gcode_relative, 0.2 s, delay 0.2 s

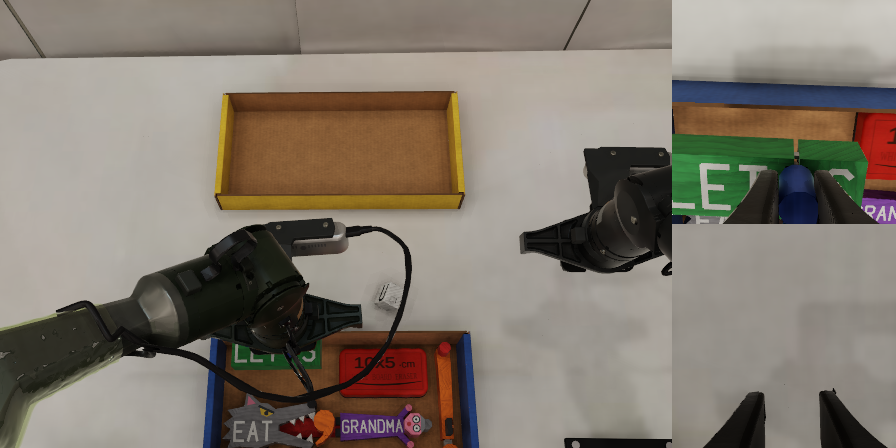R 267 -270 129, 17 0 -99, -1 -100 0, 22. L 177 57 118, 2 -1 -100, 7 -100 1, 16. Camera -9 -11 857, 40 2 -92, 0 -100 -2

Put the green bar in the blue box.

T1 G91 G1 X0.0 Y0.0 Z0.0 A0.0 B0.0 C0.0 S22.1
T2 G91 G1 X-0.7 Y0.3 Z-10.9 A0.0 B0.0 C0.0 S0.0
